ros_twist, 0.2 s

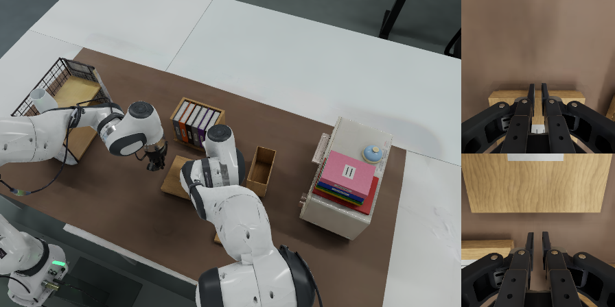R 476 -119 69, 0 0 -100, 100 6 0, 12. L 460 129 68, 0 0 -100, 100 6 0, 11. Camera 5 -341 1189, 46 19 -87, 38 -93 0

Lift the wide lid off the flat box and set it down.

right_twist: {linear: {x: -0.002, y: 0.006, z: -0.060}, angular: {x: 0.00, y: 0.00, z: 0.00}}
right_gripper: {position: 0.012}
left_twist: {linear: {x: 0.002, y: -0.005, z: -0.061}, angular: {x: 0.00, y: 0.00, z: 0.00}}
left_gripper: {position: 0.012}
